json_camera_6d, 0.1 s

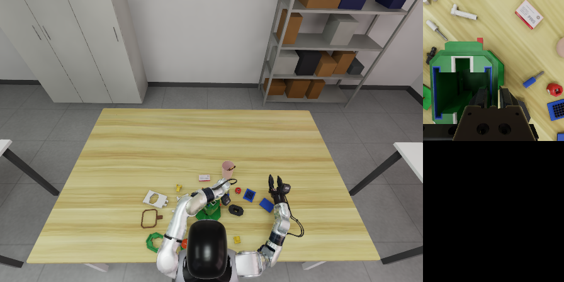R 304 175 985, -1 -81 58, -93 -20 -30, 40. L 13 271 1023, -21 47 86, 69 -55 47, 16. Camera 1116, 3 -65 -76
{"right": {"position": [0.304, 0.175, 0.985], "rotation": [-0.364, 0.546, 0.755, -0.931, -0.200, -0.304], "gripper": 0.040}, "left": {"position": [0.013, 0.271, 1.023], "rotation": [-0.693, -0.691, 0.206, 0.690, -0.551, 0.470], "gripper": 0.016}}

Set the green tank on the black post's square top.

{"right": {"position": [0.294, 0.184, 0.998], "rotation": [-0.348, 0.588, 0.731, -0.937, -0.199, -0.287], "gripper": 0.040}, "left": {"position": [0.016, 0.266, 1.011], "rotation": [-0.693, -0.689, 0.210, 0.689, -0.549, 0.473], "gripper": 0.015}}
